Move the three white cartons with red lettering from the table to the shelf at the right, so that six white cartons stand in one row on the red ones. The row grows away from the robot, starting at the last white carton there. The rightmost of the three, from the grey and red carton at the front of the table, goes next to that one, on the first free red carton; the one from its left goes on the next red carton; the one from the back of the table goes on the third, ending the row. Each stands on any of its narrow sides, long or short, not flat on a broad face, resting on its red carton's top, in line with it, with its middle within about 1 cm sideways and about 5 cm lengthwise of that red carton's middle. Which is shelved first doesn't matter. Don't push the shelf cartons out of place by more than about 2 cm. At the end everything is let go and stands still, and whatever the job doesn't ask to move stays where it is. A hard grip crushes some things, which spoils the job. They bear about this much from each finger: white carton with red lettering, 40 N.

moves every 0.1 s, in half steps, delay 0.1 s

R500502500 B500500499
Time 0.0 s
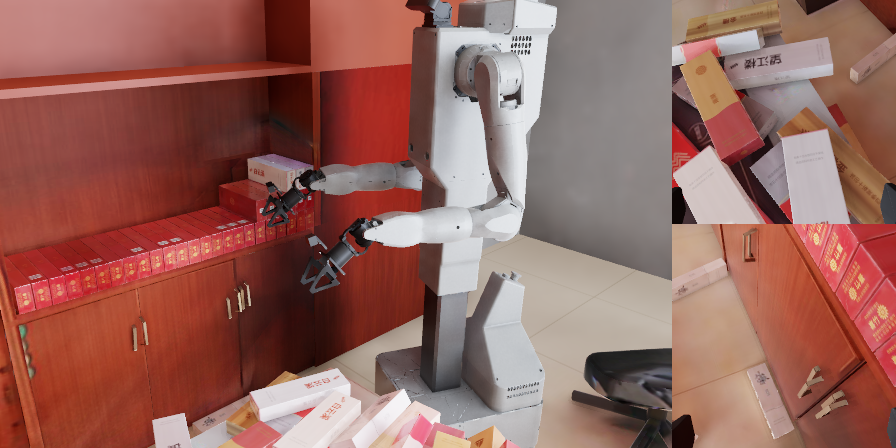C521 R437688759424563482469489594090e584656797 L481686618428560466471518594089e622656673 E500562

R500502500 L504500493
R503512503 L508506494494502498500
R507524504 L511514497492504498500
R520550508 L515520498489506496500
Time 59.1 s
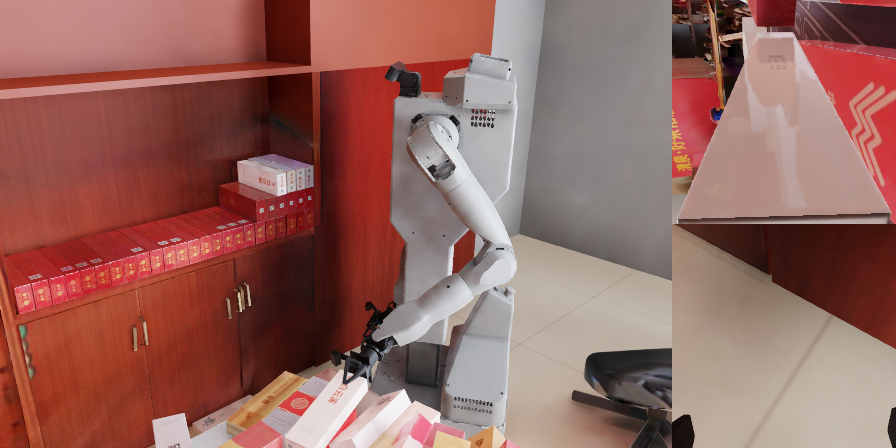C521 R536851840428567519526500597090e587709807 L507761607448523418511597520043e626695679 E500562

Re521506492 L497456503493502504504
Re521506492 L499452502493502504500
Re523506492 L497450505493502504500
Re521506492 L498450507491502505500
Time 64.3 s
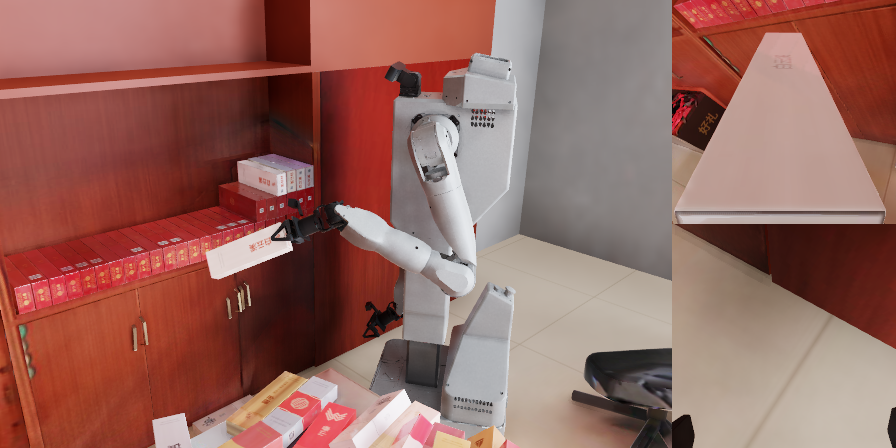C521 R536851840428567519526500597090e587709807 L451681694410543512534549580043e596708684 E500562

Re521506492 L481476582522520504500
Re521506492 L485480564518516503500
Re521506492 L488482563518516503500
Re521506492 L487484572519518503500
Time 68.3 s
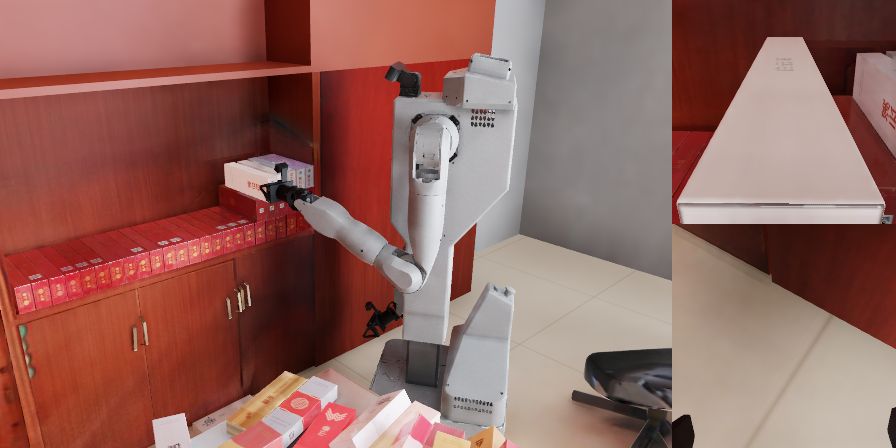C521 R536851840428567519526500597090e587709807 L437658771433498575575500567043e563710695 E500562

Re521506492 L504498505
Re521506492 L503502503
Re521506492
Re521506492
Re521506492
Re523506492
L501504502
L501504502
Re521506492 L500504508
Re521506492 L500506515
Re521506492 L499508525
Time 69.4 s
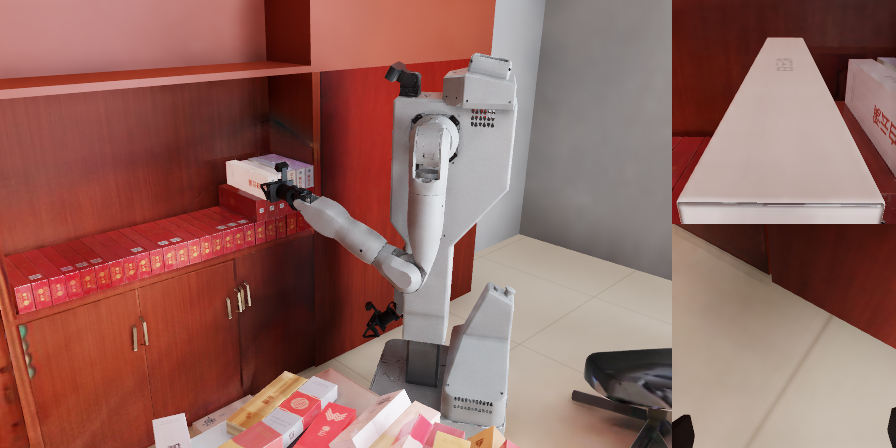C521 R536851840428567519526500597090e587709807 L437657772435496576576499565043e562710696 E500562

Re521506492 L501508535e490502503
Re521506492 L500510546e487502506
Re521506492 L499512550
Re521506492 L498514554498498499500
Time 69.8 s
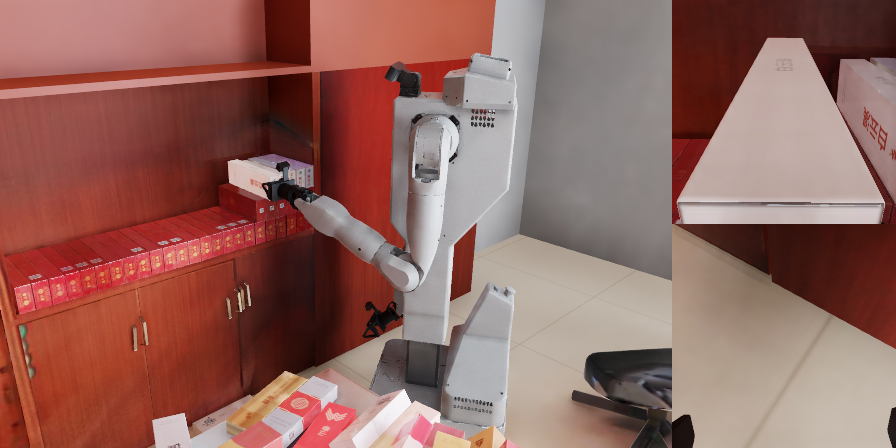C521 R536851840428567519526500597090e587709807 L438659780435496576576499565043e562710698 E500562

Re521506492 L498514559
Re521506492 L500512562e484500519
Re521506492 L500512562e480500512
Re521506492 L497512551
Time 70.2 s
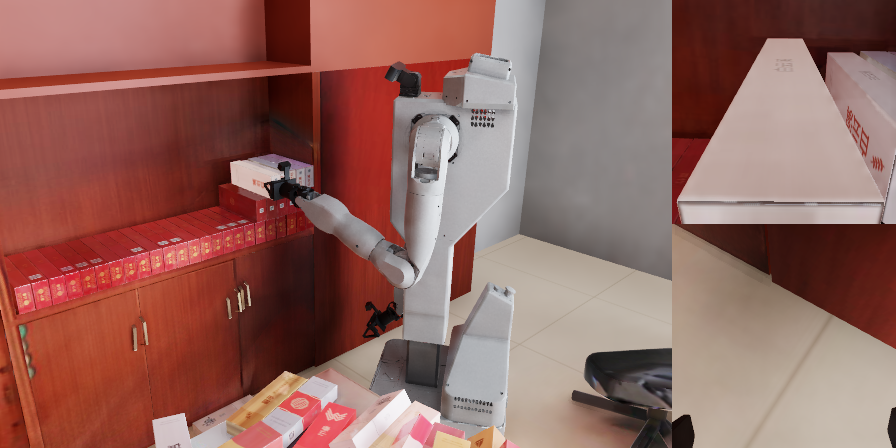C521 R536851840428567519526500597090e587709807 L439662791434497575576498566043e560709702 E500562

Re521506492 L496514545
Re521506492 L495514535
Re521506492 L499510535e482500501
Re521506492 L503506524e478502487
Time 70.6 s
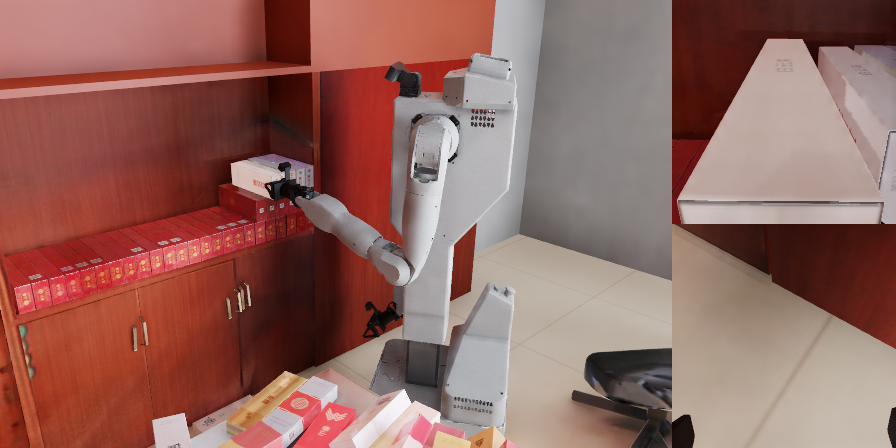C521 R536851840428567519526500597090e587709807 L438665801434498575575498566043e558709705 E500562

Re521506492 L500506516
Re521506492 L492510508
Re521506492 L491510505
Re521506492 L498510509e486502487
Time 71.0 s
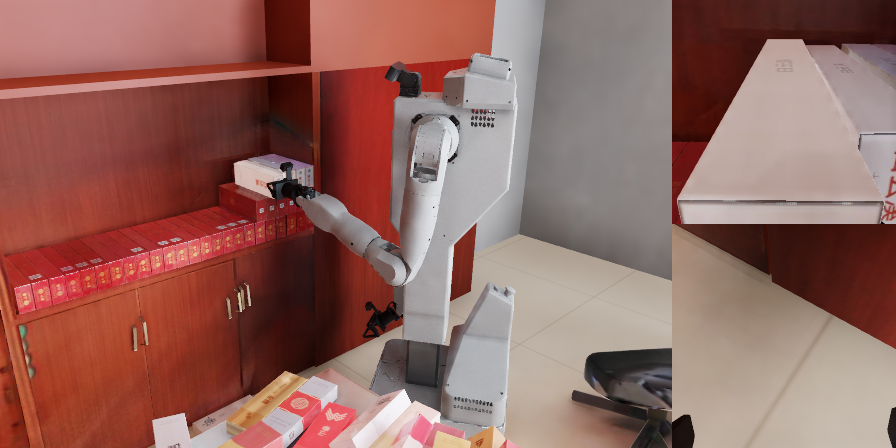C521 R536851840428567519526500597090e587709807 L439666805435498576576498565043e556708704 E500562

Re521506492 L498506509e484502486
Re523506492 L498504507
Re521506492 L497510505
Re521506492 L497510505
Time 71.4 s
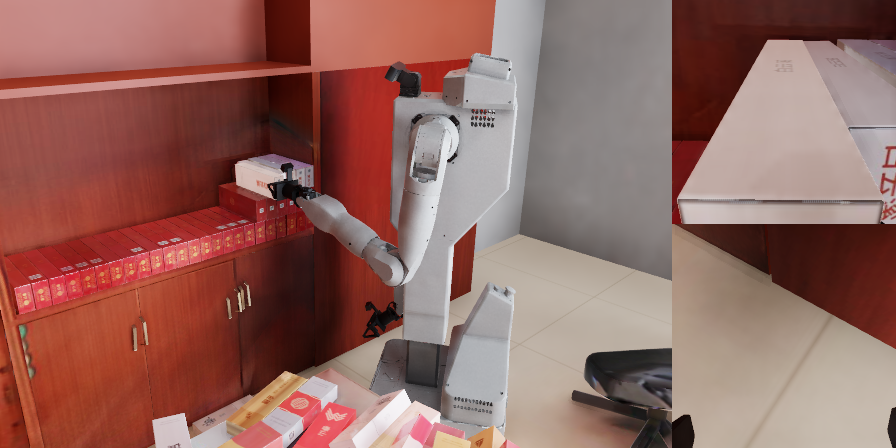C521 R536851840428567519526500597090e587709807 L440667807435497576576499565043e554708703 E500562

Re521506492 L498510507
Re521506492 L498508507e487502491
Re521506492 L497502505e484502488
Re521506492
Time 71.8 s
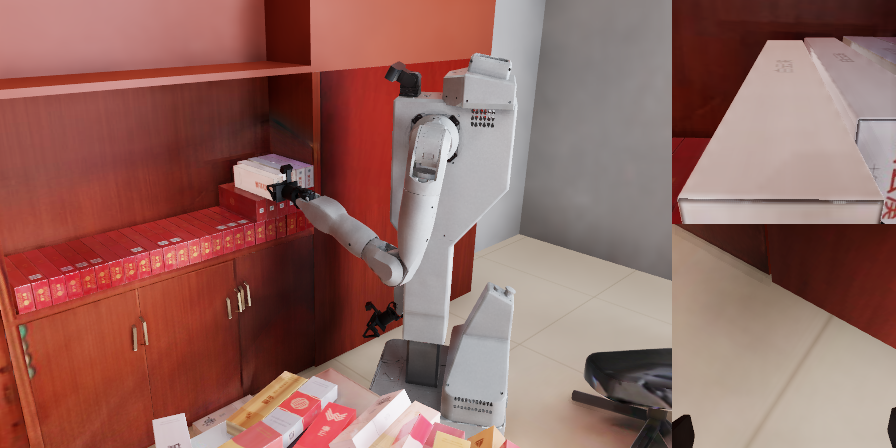C521 R536851840428567519526500597090e587709807 L439669808434497575575498566043e554708703 E500562

Re521506492 L497502497
Re521506492 L497504497
Re521506492 L498502499
Re521506492 L498502499
Re521506492
Re521506492
Re521506492
Re521506492
Re521506492 L499504498
Re521506492
Re521506492
Re521506492
Re521506492
Re521506492
Re521506492
Re521506492
Re521506492
Re521506492
Re521506492 L500504500
Re521506492
Re521506492
Re521506492
Re521506492
Re521506492
Re521506492
L502508501499498498500
L505512503
Re521506492 L505514505
Re521506492 L505514503499498498500
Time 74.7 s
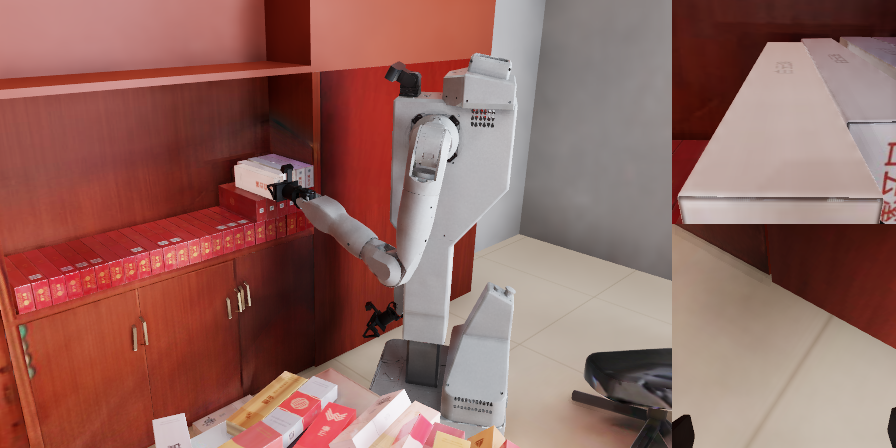C521 R536851840428567519526500597090e587709807 L439669809434497575575499566043e553708701 E500562

Re521506492 L506512500498498499522
Re521506492 L507512496498498499522e500504485
Re521506492 L515512488499500498514e506506476
Re521506492 L523520477
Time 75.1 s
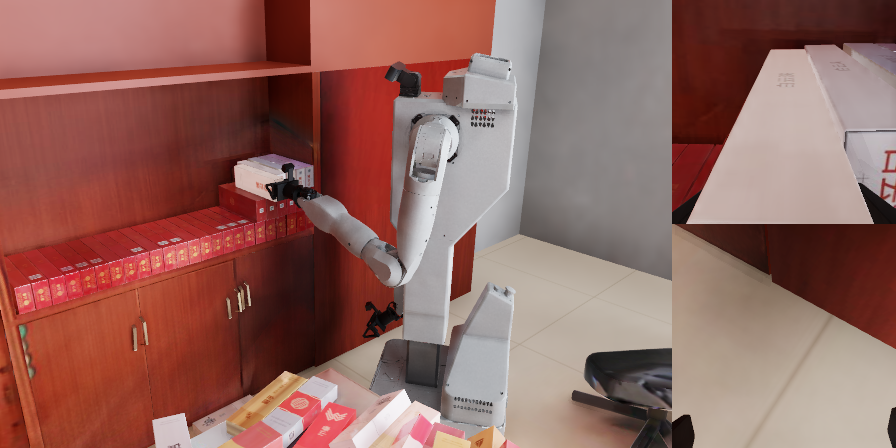C521 R536851840428567519526500597090e587709807 L440667808433496574574499567062e553708701 E500562

Re521506492 L525522470
Re521506492 L531526471496500495500
Re521506492 L529530471496500495500
Re521506492 L529526469
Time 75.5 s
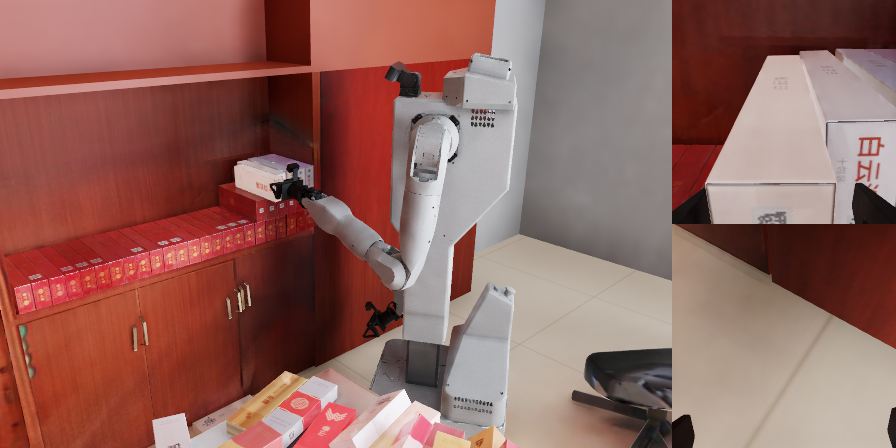C521 R536851840428567519526500597090e587709807 L444666804434494575575500567063e556709696 E500562

Re521506492 L522526475496500495494
Re521506492 L517524481496500495494
Re523506492 L510522491496500495487
Re521506492 L503522497496500495487
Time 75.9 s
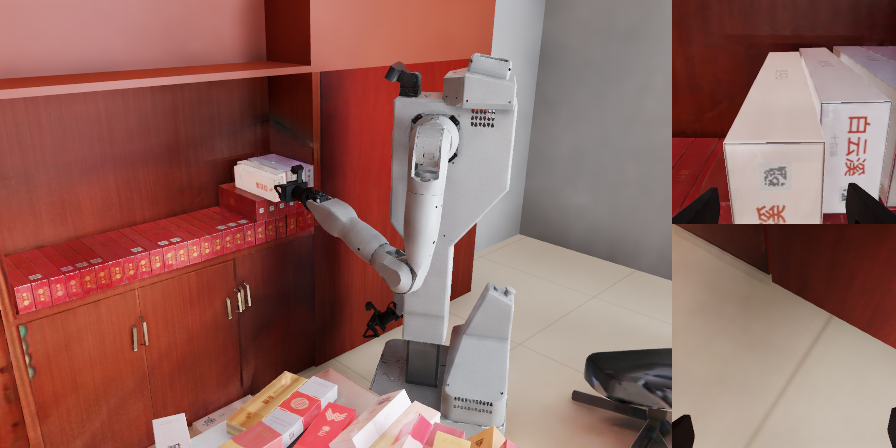C521 R536851840428567519526500597090e587709807 L449666799433494574575500567055e560710692 E500562

Re521506492 L489524513496500495487
Re521506492 L478522527496500495487
Re521506492 L471524537496500495487
Re521506492 L466512541497500497489
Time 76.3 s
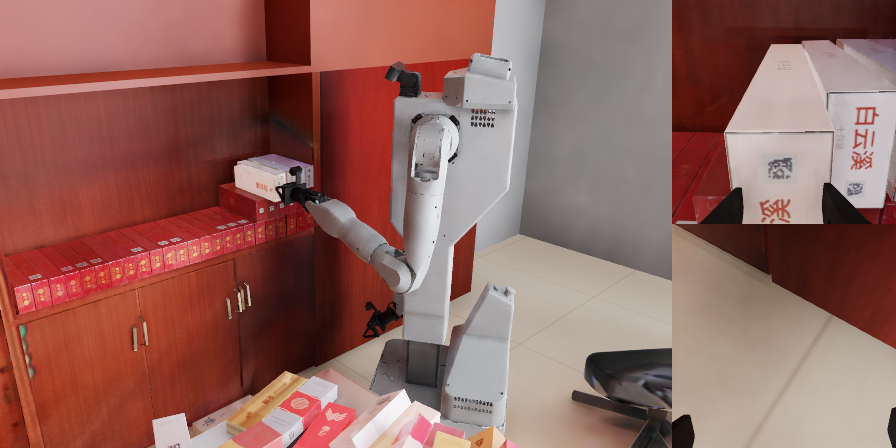C521 R536851840428567519526500597090e587709807 L446668800433495574574500567033e559710693 E500562

Re521506492 L466514541497500497494
Re521506492 L465514539
Re521506492 L470516533
Re521506492 L473518530
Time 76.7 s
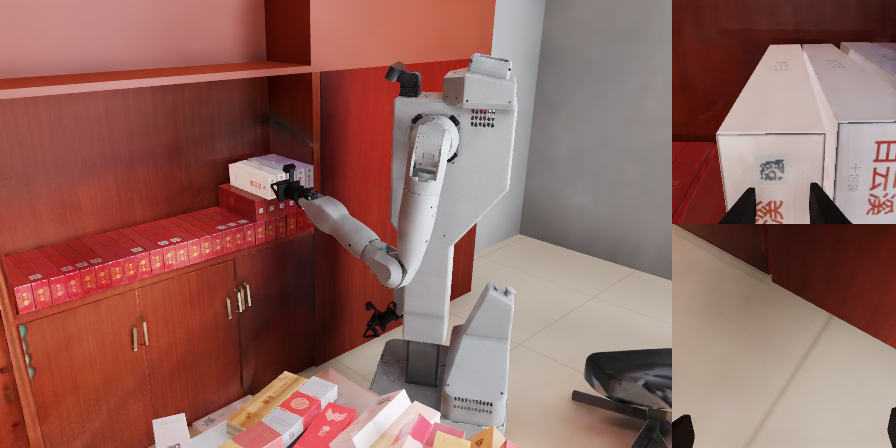C521 R536851840428567519526500597090e587709807 L440668807433496574575499567024e553708699 E500562

Re521506492 L494518508
Re521506492 L510518491
Re523506492 L523522465495498497500
Re521506492 L529530446493498496500
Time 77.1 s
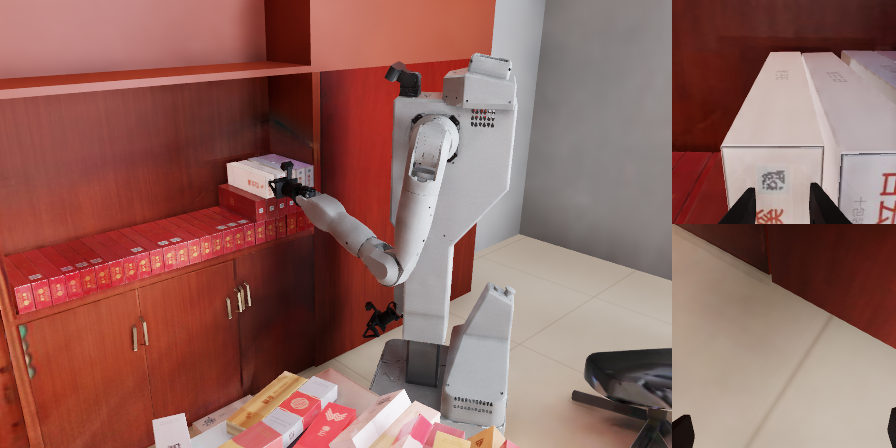C521 R536851840428567519526500597090e587709807 L439665809434494574575500567024e551708700 E500562

Re521506492 L525542431488496493507
Re521506492 L516544423483496492507
Re521506492 L514538423484496494505e522506430
Re523506492 L511530451488498495500
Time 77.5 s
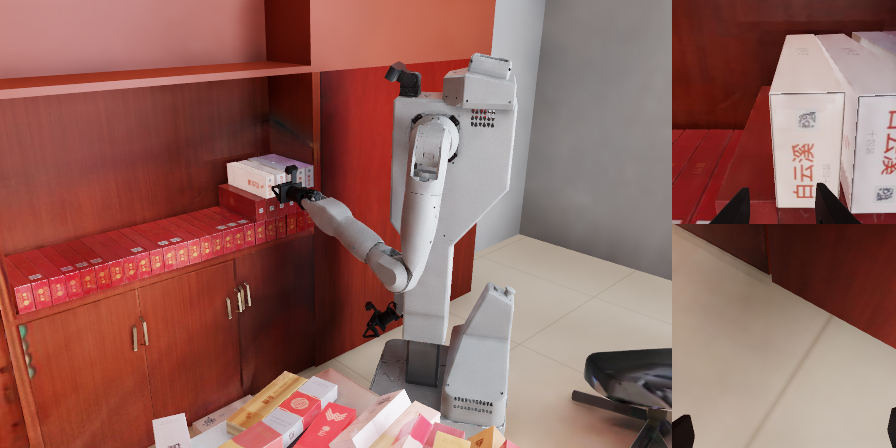C521 R536851840428567519526500597090e587709807 L443668798432499573573502568030e556709692 E500562

Re521506492 L511534451488498495507
Re521506492 L513532441488496493506
Re521506492 L517534427486496494500
Re521506492 L513538442488496493500
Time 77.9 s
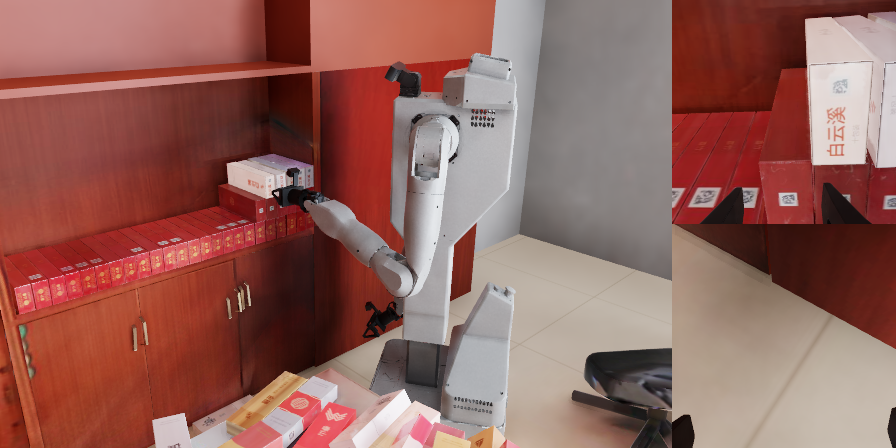C521 R536851840428567519526500597090e587709807 L445669785430504571571507570036e559709681 E500562

Re521506492 L514538444488496493507
Re523506492 L514536436486496494507
Re521506492 L518534429486496494500
Re521506492 L513538441488498493500
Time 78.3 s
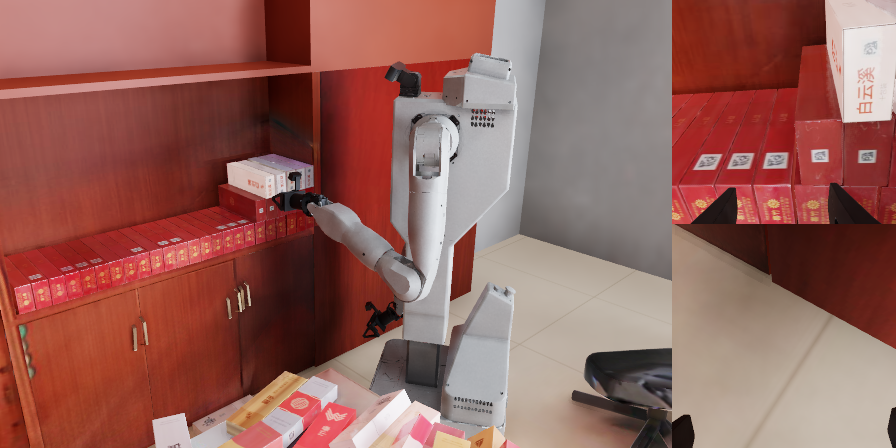C521 R536851840428567519526500597090e587709807 L447671775428508569569510571041e563708673 E500562

Re521506492 L513536442488498493506
Re521506492 L514534436485496492506
Re521506492 L518534429485496492500
Re521506492 L513536442488496493500
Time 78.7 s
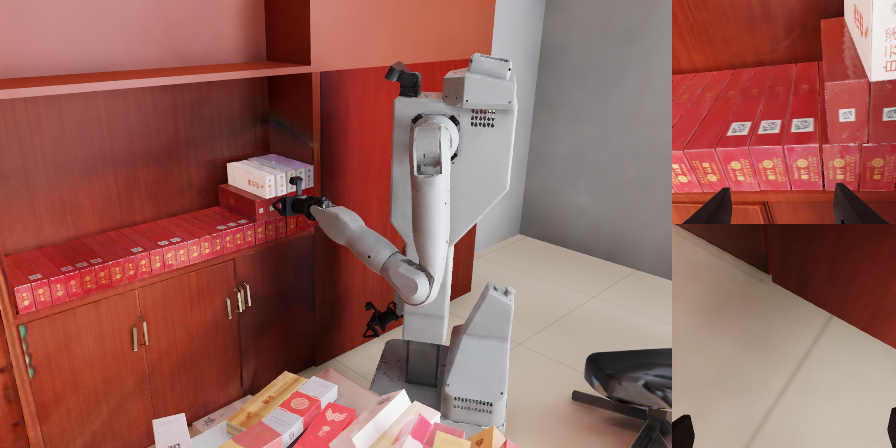C521 R536851840428567519526500597090e587709807 L448673762427514566568514572046e567706663 E500562

Re521506492 L514536444488496493507
Re521506492 L516536438486496494507
Re521506492 L520536428485496492500
Re521506492 L515536440487496491500
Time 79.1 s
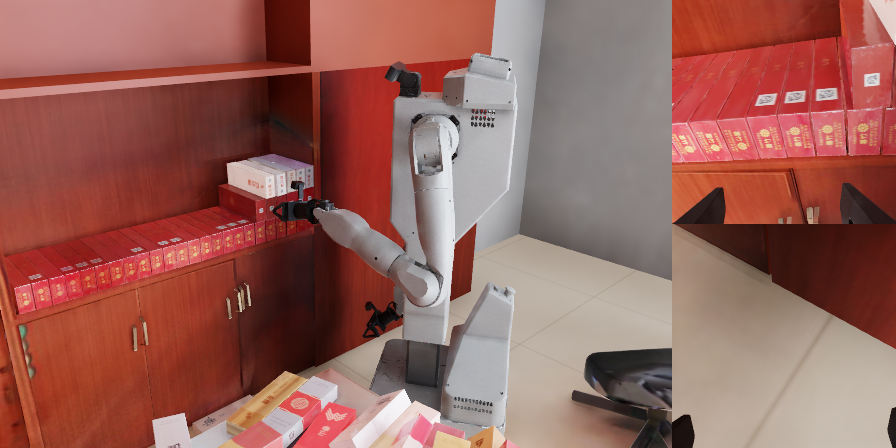C521 R536851840428567519526500597090e587709807 L450675750425519563566519573052e571703654 E500562

Re521506492 L516534446488498493507
Re521506492 L518534439488498493507
Re521506492 L519536426485496492500
Re521506492 L515538440488494493500
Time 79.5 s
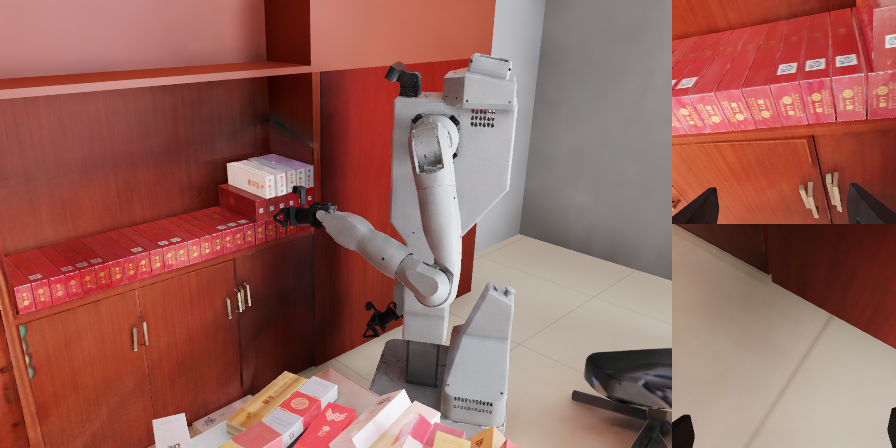C521 R536851840428567519526500597090e587709807 L452678736424526559564524573058e577699643 E500562

Re521506492 L516534446490496492506
Re521506492 L518534437487496491506
Re521506492 L519536424485496492500
Re521506492 L515534442488496493500
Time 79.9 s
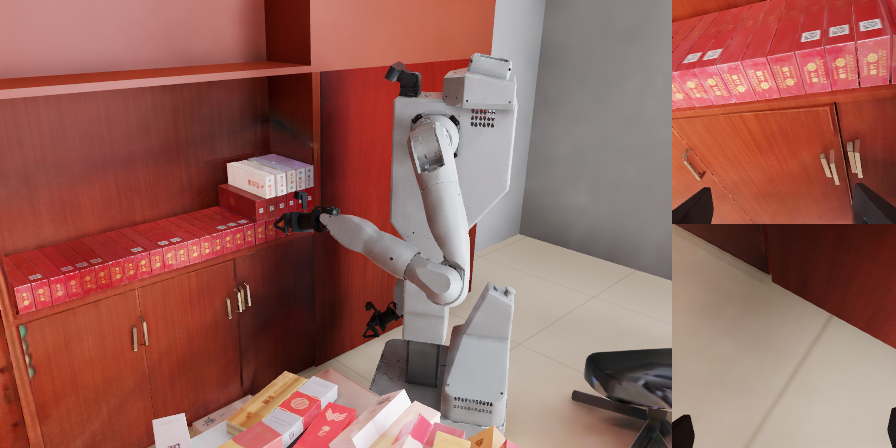C521 R536851840428567519526500597090e587709807 L454680724422531554562528573063e583694635 E500562

Re521506492 L518536445489496491507
Re521506492 L518532437490496492507
Re521506492 L518532422486496494500
Re521506492 L517536441487496491500
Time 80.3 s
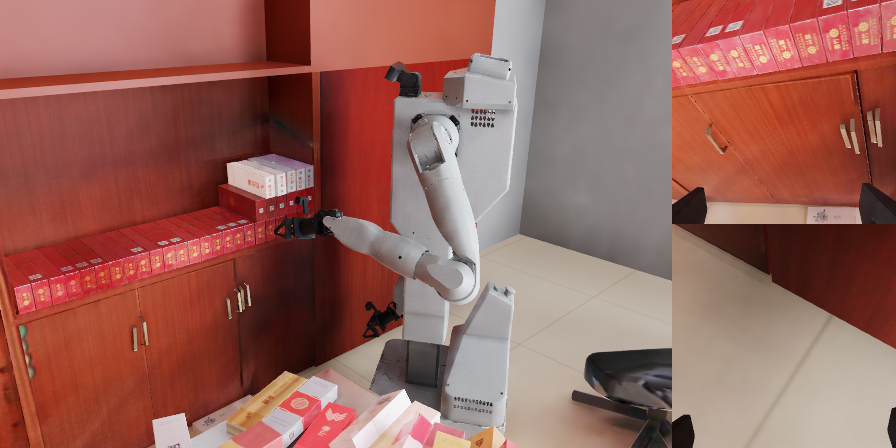C521 R536851840428567519526500597090e587709807 L456682711421535550560532573069e589688628 E500562

Re521506492 L519536447489496491507
Re521506492 L518532437488496493507
Re521506492 L516530421486494494500
Re521506492 L517536441490496492500
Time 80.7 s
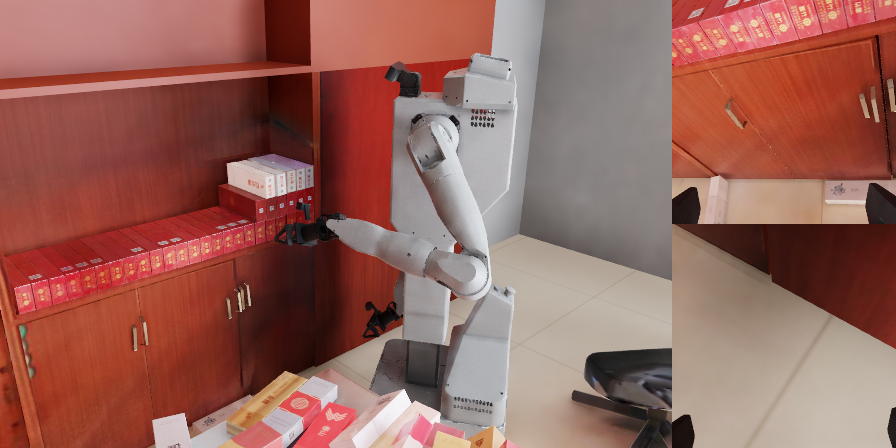C521 R536851840428567519526500597090e587709807 L458684699420539545559537572075e595682622 E500562

Re521506492 L518536445490496492506
Re521506492 L519536435487496491506
Re521506492 L516534417486492494500e546480496
Re521506492 L515534440488494493500e539494506
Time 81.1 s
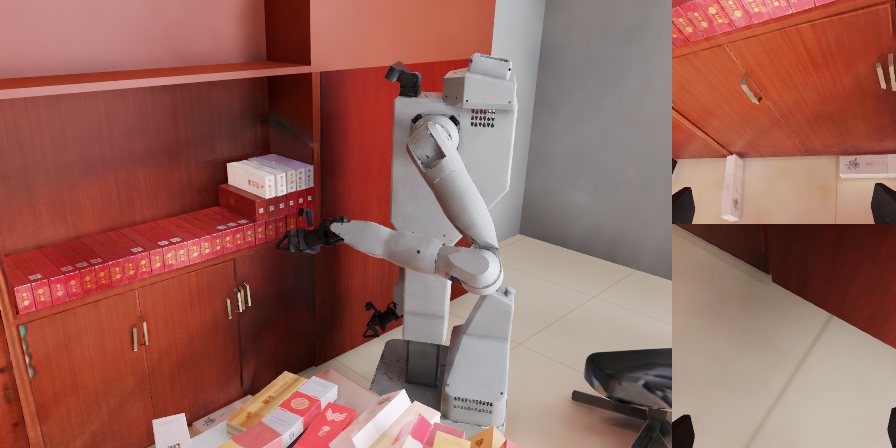C521 R536851840428567519526500597090e587709807 L460686687420543541558541570081e601676618 E500562

Re521506492 L517538441492494492507
Re521506492 L519538433491494490507
Re521506492 L517538412486490494500
Re521506492 L518540437490494492500e539506522
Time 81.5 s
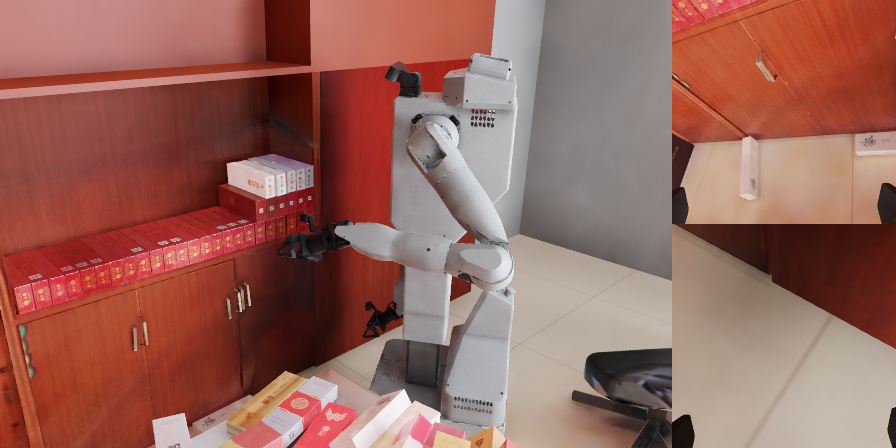C521 R536851840428567519526500597090e587709807 L462688678419546537557544569086e607673618 E500562

Re521506492 L520540443490494492500e541518534
Re521506492 L519540433492490494500
Re521506492 L519538418488490495500
Re521506492 L517536435490494492500e530512527
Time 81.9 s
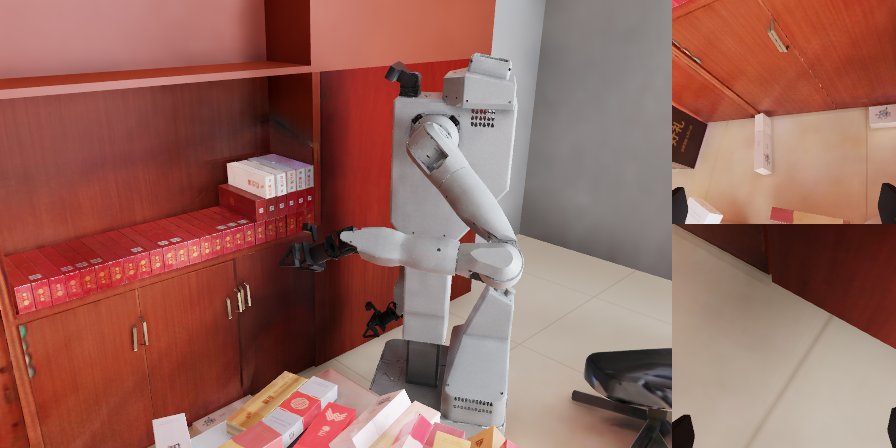C521 R536851840428567519526500597090e587709807 L465692667419550531556548568087e614673622 E500562

Re521506492 L521544442492494492500e533524543
Re521506492 L520540436493490496500
Re521506492 L522542423490490494500
Re521506492 L520538436490492492500e522520535
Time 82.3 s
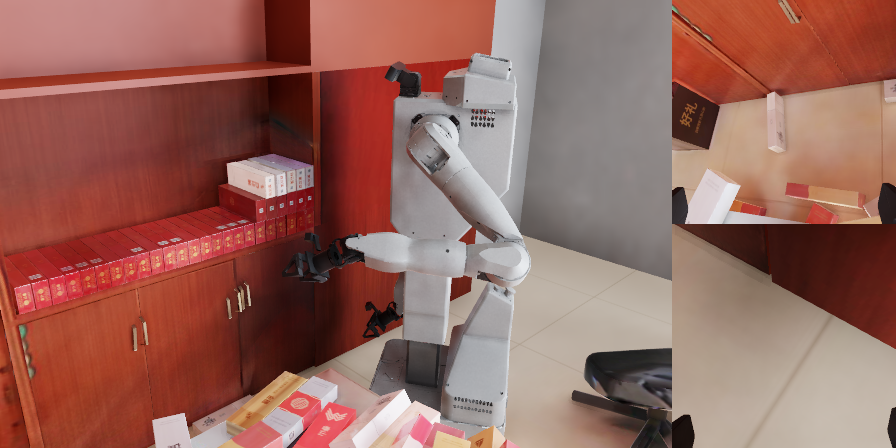C521 R536851840428567519526500597090e587709807 L467696656419552526554552566087e619675627 E500562

Re521506492 L523544440492494492500e523534552
Re521506492 L519540435493490496500
Re521506492 L523546425491490496500
Re521506492 L520538438490492494500e514522538
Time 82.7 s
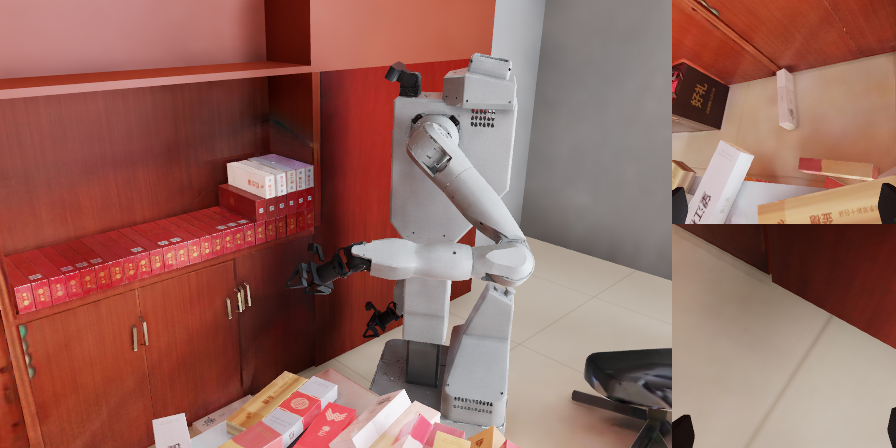C521 R536851840428567519526500597090e587709807 L470701644419555520554556563087e623677633 E500562

Re521506492 L525542439492492494500e512532551
Re521506492 L522544438495490495500
Re521506492 L524548429493490496500
Re521506492 L523540442492494494500e506524536
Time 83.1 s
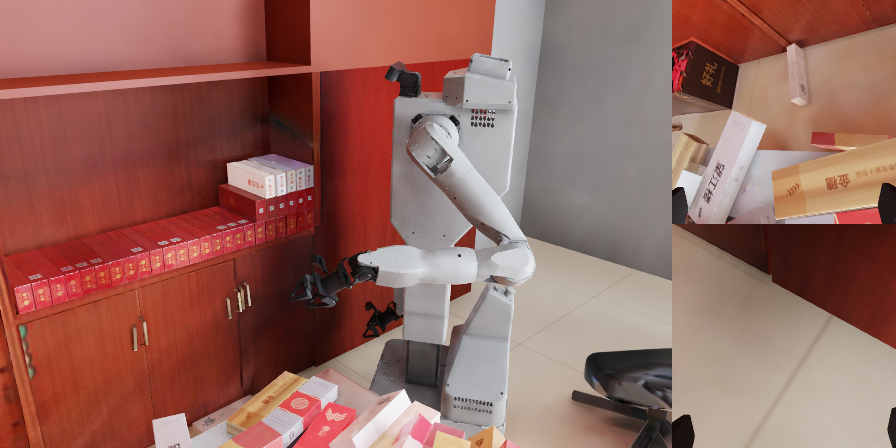C521 R536851840428567519526500597090e587709807 L474707632419557513552560561087e626680640 E500562

Re523506492 L525538439490492494500e502532545
Re521506492 L522544438493490496500
Re521506492 L523548433493492496500
Re521506492 L523538442492494494500e497522528
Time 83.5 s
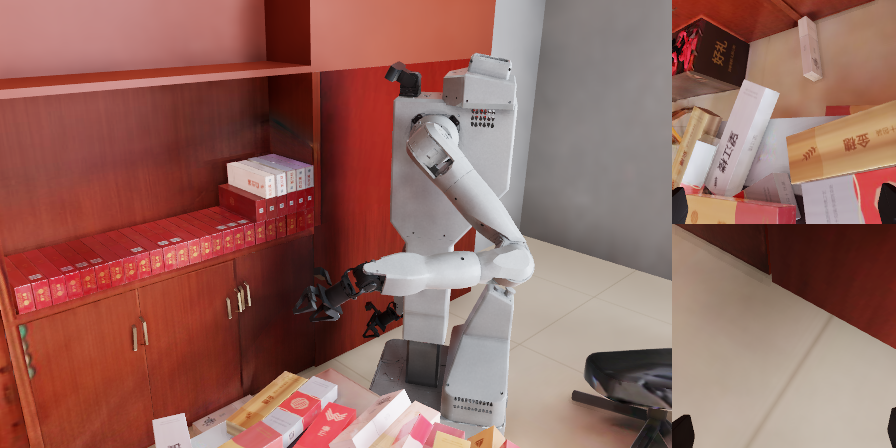C521 R536851840428567519526500597090e587709807 L477712620419558507551564558087e626683645 E500562

Re521506492 L524538437490492494500e494528537
Re521506492 L524542437493490496500
Re521506492 L524550435493492496500
Re523506492 L522538444495492495500e493518521
